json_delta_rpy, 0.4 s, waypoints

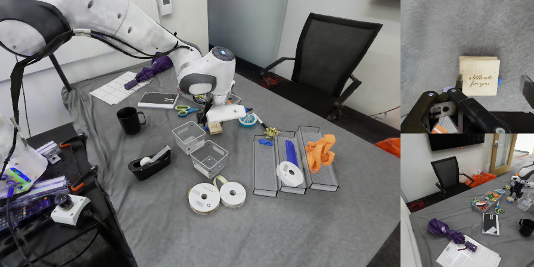R 666 -181 46, 5 23 -97, -94 34 4, 72. Camera 266 -730 624, 39 63 -68, 82 -57 -5

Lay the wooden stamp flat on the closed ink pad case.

{"arm": {"position": {"x": 15.3, "y": 2.0, "z": -19.7}, "rotation": {"roll": 1.4, "pitch": -1.7, "yaw": -0.9}, "grip": 0.81}}
